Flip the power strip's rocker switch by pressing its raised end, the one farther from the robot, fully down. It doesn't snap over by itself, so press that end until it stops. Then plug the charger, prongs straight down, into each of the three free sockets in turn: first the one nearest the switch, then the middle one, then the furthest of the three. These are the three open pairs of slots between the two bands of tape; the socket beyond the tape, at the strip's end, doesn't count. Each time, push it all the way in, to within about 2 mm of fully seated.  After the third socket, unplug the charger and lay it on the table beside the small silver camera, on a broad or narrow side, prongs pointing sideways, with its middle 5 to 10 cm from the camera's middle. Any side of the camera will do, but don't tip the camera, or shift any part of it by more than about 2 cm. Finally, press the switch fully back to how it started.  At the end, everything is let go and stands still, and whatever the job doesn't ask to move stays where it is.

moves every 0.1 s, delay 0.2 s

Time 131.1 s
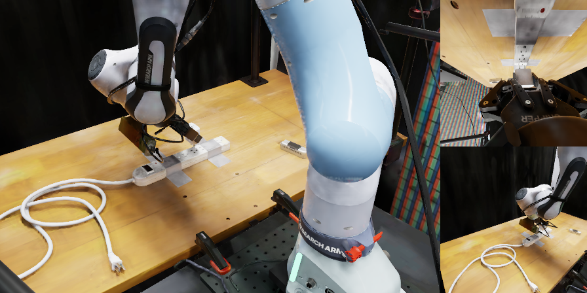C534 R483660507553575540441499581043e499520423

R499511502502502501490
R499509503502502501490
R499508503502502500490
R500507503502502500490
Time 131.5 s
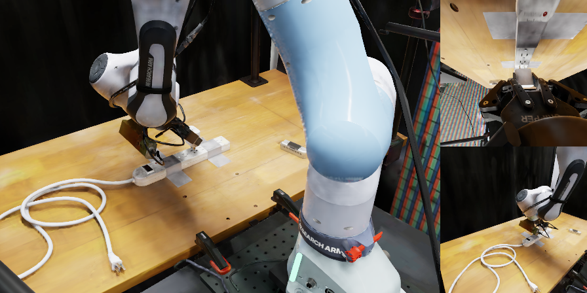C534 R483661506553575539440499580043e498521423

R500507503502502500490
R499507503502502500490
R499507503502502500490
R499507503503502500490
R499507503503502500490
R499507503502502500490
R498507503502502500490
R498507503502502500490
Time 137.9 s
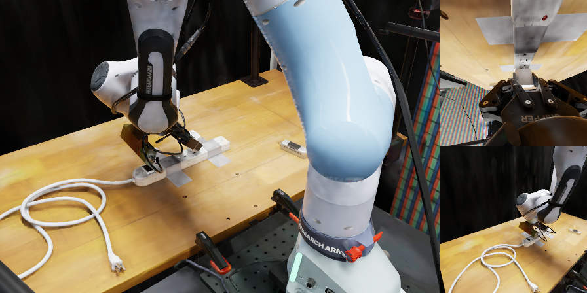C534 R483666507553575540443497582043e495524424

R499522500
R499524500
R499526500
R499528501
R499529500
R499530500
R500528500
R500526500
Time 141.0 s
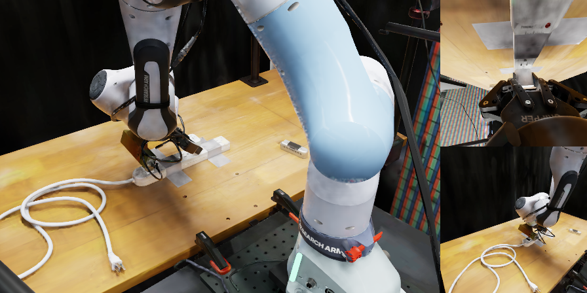C534 R483669507554573541443496582043e491527423

R500464500
R500463500
R500463500
R501462500
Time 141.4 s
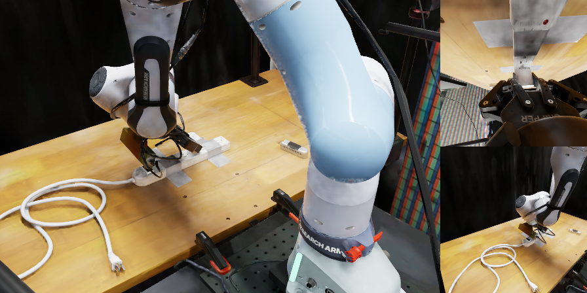C534 R483667507554573541443496582043e492525423

R500464500
R504471498
R511479498498499497490
R517484498497499497490
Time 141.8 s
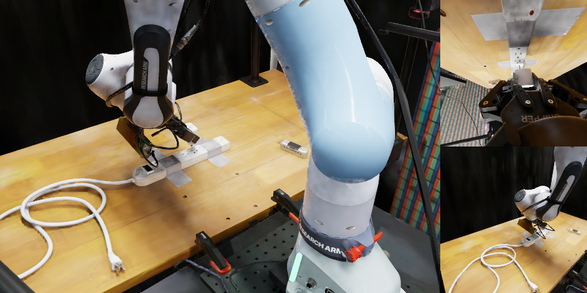C534 R481660509553574542443493582043e495522421

R520490500497499497490
R521493501497499497490
R519496502497499498490
R517497502497498498490
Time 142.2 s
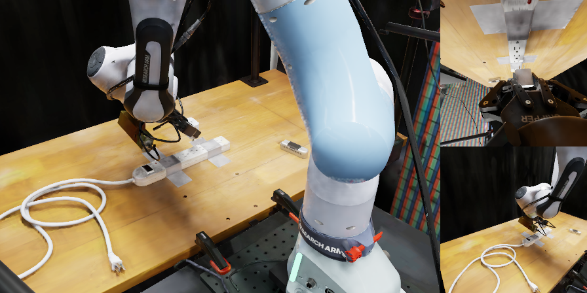C534 R482657510553574542444494583043e497520421

R514499502497498499490
R512501502498498499490
R512503502498498499490
R510503502498498499490
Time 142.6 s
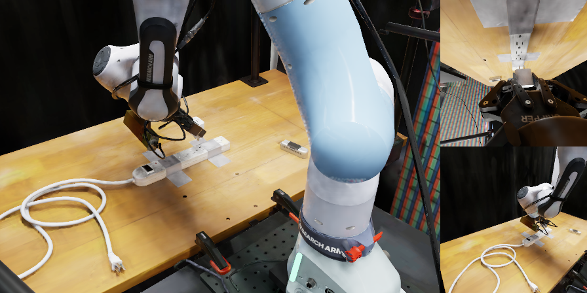C534 R486657511554574541445495583043e498520422

R509502501498498499490
R507501501498497499490
R506501501498497499490
R506500501498497498490
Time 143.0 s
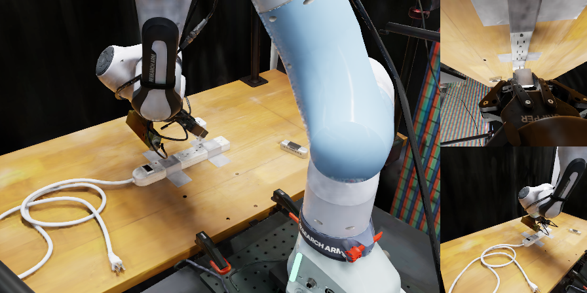C534 R487658511554574540445495583043e498520422

R507500501498498498490
R507500501498498498490
R507500501498498498490
R507500501498498498490
R507500501498498498490
R506500500
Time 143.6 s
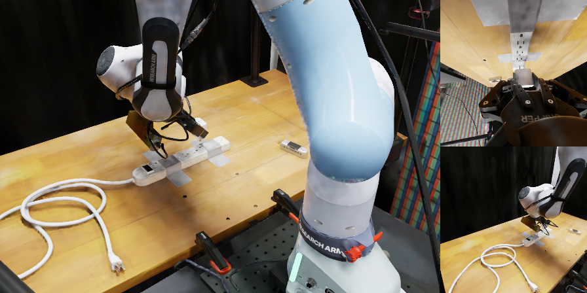C534 R487658511554574540444495583043e498520422

R504500499
hold
R499500498
R498499498
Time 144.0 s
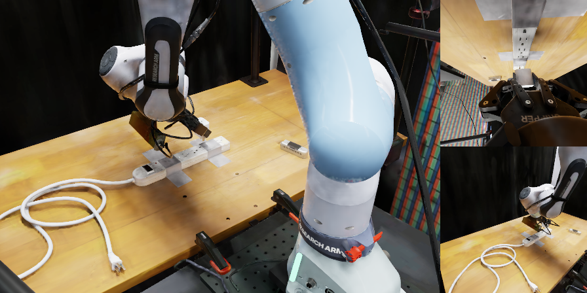C534 R489658512554574540443497582043e498520423

R498499498
R498499498
R498499498
R499499498
R499499498
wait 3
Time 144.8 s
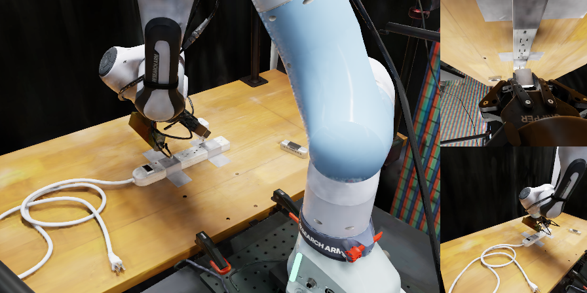C534 R488658511554574540443498582043e498520423

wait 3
R500502499502501501490
R500506499503501501490
R500510499503502501490
R499513499
R499514500
R499515501
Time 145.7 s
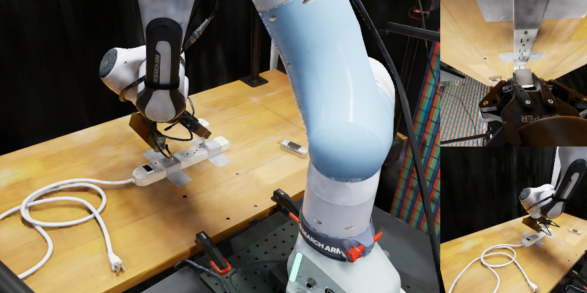C534 R489659511554574540443497582043e498520423

R499514502
R499513503
R498511503
R498510503
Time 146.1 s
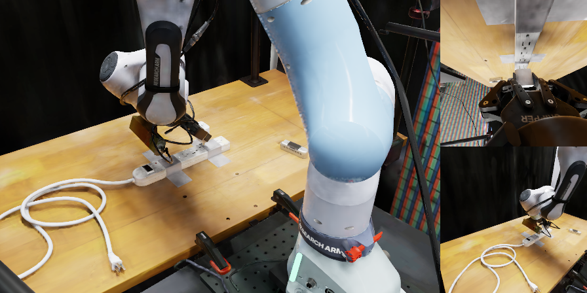C534 R489661510554574540443497582043e497521423

R497509504
R497508504
R497508504
R497509504
R497509504
R497509504
R497509504
R497509504
R498508505
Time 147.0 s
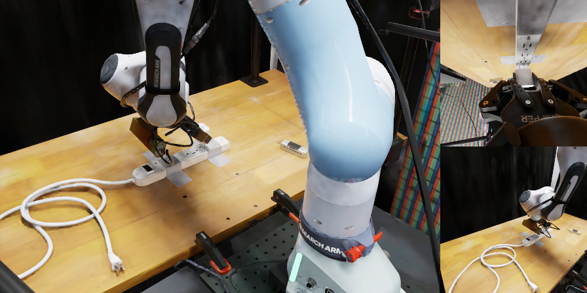C534 R489662510554574540443497582043e497522423

R498506505
R498503505
R498500504
R498499503
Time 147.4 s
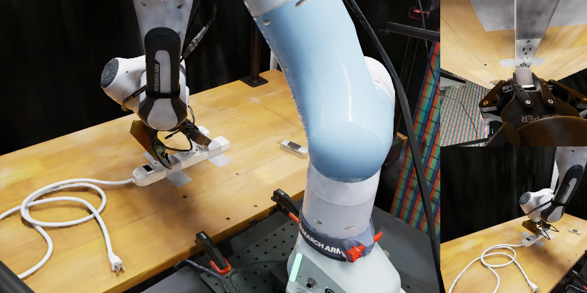C534 R489664510554574541444496583043e495523424

R499499503
R499500502
R499500502
R499500503
R499501503
R499502503
R499502503
R499503503
R499504503
R499504503
R499504503
R499504502
R499504502
R499504502
R499504502
R499504502
R499504502
R499504503
R499504504
R499504505
R499504505
R499504505
R500503505
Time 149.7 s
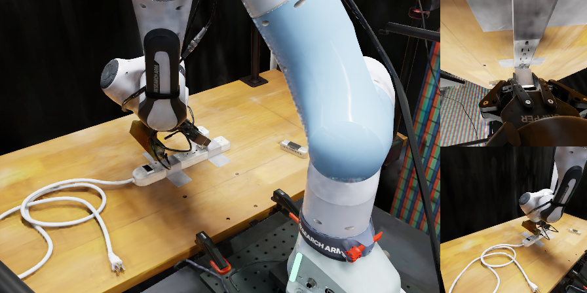C534 R488665511554574541444495583043e495524424

R499500504
R499500505
R499500505
R499500505
R499500504
R499500503
R499500502
R499500501
R499499500
R499499499
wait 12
R499503499
R499507499
R500508499
R500512499
R499516499
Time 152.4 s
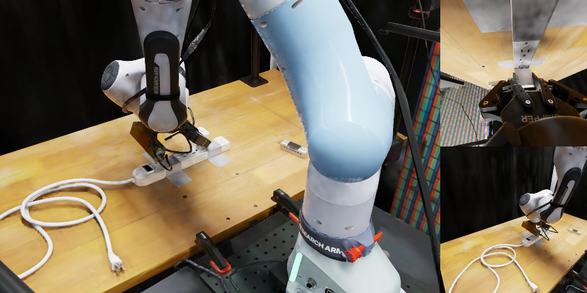C534 R488666511554573541444495583043e494525425

R499518499
R499521500
R500522500
R500524500
R500526500
R500528500
R500528499
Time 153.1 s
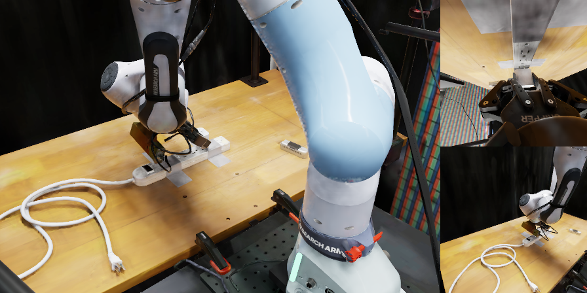C534 R488666511555573541445495583043e493525424

R500527500
R500525500
R500500500500500500490
hold
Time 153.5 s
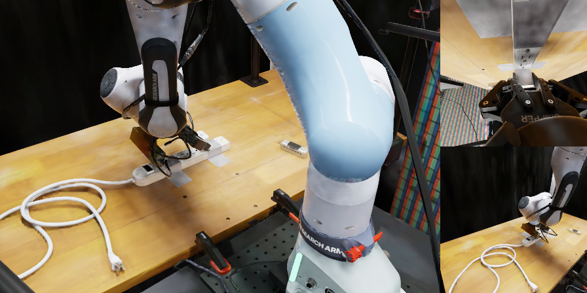C534 R488668511555572542444495583043e492527425

R500499499
hold
R500494500
R500489500
R500484499
R500479499
R500475499
R500471499
R500468499
R500465499
R501462499
R501462500
R500500500
hold
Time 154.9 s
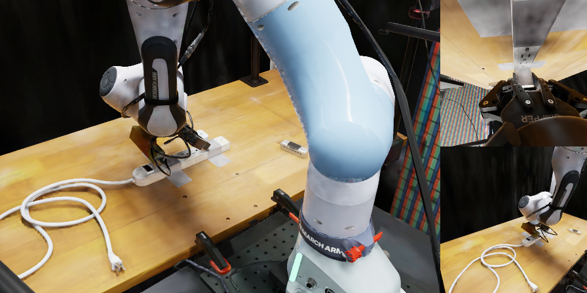C534 R488667511555572542444495583043e492526424

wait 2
R500495500
R500490500
R500485500
R500480500
R500476500
R500472500
R500469500
R500466500
R500463500
R500462500
R501462501
R501464501
R506471499
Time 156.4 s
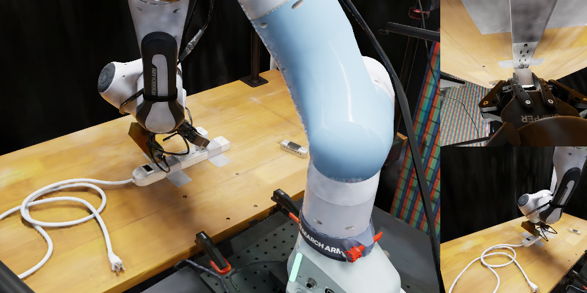C534 R487664511555572542445494583043e494524424

R510478497
R517478497494497499490
R521476497490495501490
R531474499484492504490
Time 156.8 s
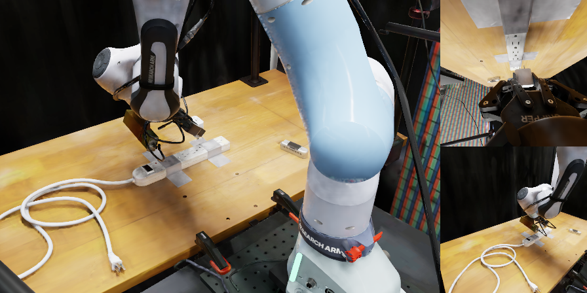C534 R485657513554573543445492583043e498520422

R539475501478489507490
R547478502474488511490
R551481502473487512490
R551484500473487513490
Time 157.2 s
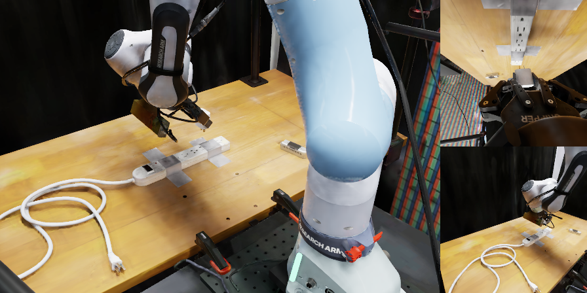C534 R491652515550578537439501579043e505515424

R549487498474486513490
R546491498474485513490
R545493499475485513490
R544495501475485513490
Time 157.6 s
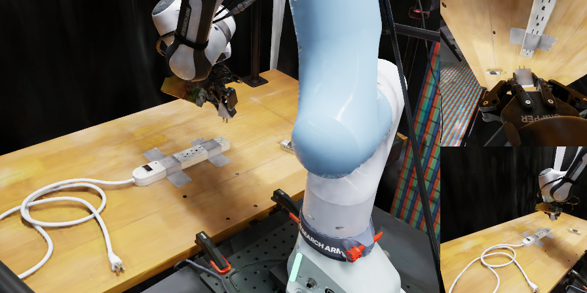C534 R506648519538590520430514570043e519510428

R544496502475485513490
R543497504475485512490
R542498506475485512490
R540501509475485512490
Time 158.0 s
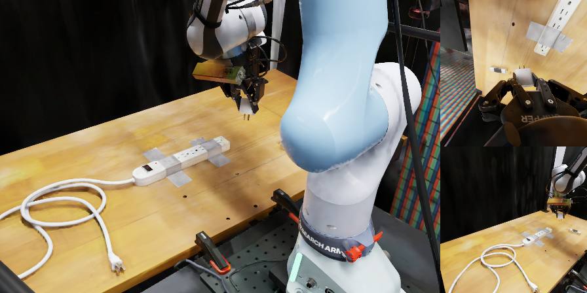C534 R520648521526597501420520557043e527509432

R539505510475485512490
R537509512475485512490
R536512513475486512490
R534514513474486512490
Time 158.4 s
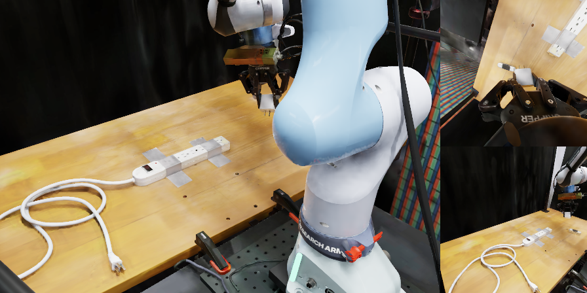C534 R534647522517597481411523540043e532512439

R532515514474486512490
R530517514475486513490
R528519515475487514490
R527521514475487514490
